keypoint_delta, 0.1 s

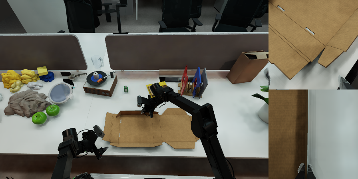R 44 780 492, -59 81 -2, 0 2 100, 3. L -187 757 285, 56 70 44, 65 -4 -76, 81. Camera 819, -1 75 66, 100 2 0

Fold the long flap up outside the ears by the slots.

R500501501503502503504502494 L498525503503499500502490511
